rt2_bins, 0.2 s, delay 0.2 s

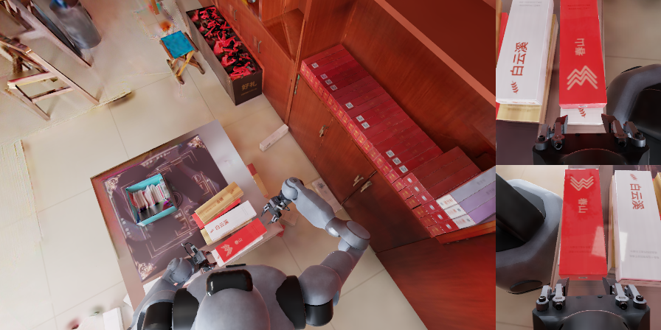R 371 -147 130, -24 45 -86, 87 49 1, 53. L 207 142 131, 20 -37 -91, -88 -48 0, 53. Camera 45 -45 1581, 41 -3 -91, -11 -99 -2

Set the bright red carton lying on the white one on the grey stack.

0 128 127 128 128 128 128 106 128 128 128 128 128 128 107
